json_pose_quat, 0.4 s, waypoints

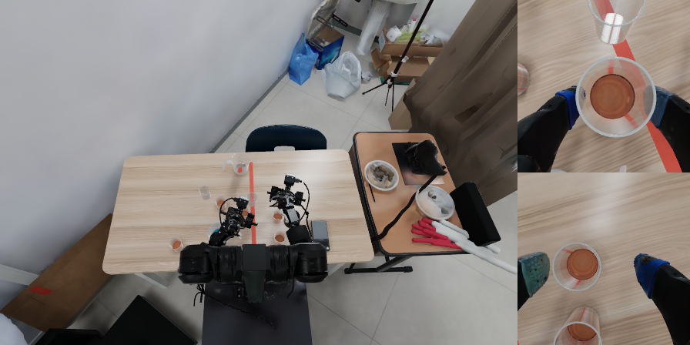R 390 -160 104, 56 -15 -82, -25 -97 1, 70. L 310 36 72, 59 -25 -77, -38 -92 1, 49. Camera -171 5 1276, 50 -3 -87, -3 -100 2
{"right": {"position": [0.390, -0.160, 0.104], "rotation": [0.041, 0.945, -0.118, 0.301], "gripper": 0.070}, "left": {"position": [0.310, 0.036, 0.072], "rotation": [0.072, 0.922, -0.181, 0.334], "gripper": 0.049}}

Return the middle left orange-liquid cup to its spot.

{"right": {"position": [0.390, -0.159, 0.104]}, "left": {"position": [0.308, 0.199, 0.090], "rotation": [0.034, 0.934, -0.103, 0.339], "gripper": 0.047}}
